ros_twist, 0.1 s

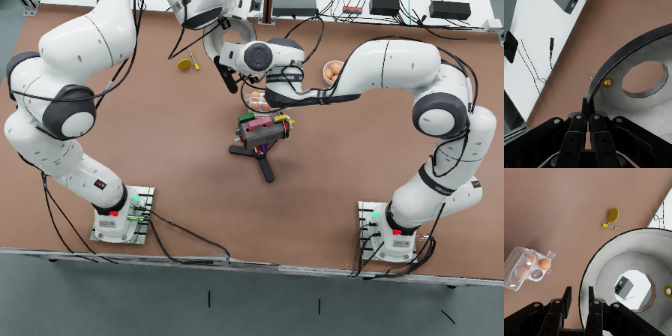R 444 78 333, 56 18 -81, 64 52 56, 26. L 558 173 439, 53 18 -83, -67 -51 -54, 3. Camera -302 10 1276, 36 1 -93, 6 -100 1

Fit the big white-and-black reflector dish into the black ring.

right_twist: {linear: {x: 0.002, y: -0.010, z: 0.012}, angular: {x: 0.00, y: -0.01, z: 0.09}}
right_gripper: {position: 0.000}
left_twist: {linear: {x: -0.002, y: -0.003, z: -0.001}, angular: {x: 0.00, y: 0.00, z: 0.00}}
left_gripper: {position: 0.000}
